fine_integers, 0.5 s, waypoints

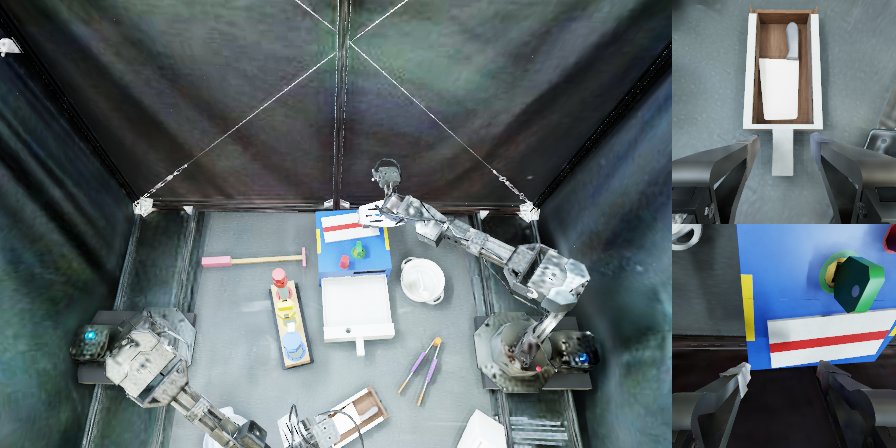R 317 -104 169, 37 22 -90, -17 97 16, 60. L -210 32 60, 26 -46 -85, -86 -51 1, 44. Camera -223 13 1228, 44 -1 -90, 1 -100 2
31681,-10428,16897,-1949,27240,2698,6030,-21043,3207,6019,24160,-13745,6843,4442

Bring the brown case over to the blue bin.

32524,-9723,16407,-1762,26902,2496,6060,-21051,3202,6015,24160,-13741,6833,4456
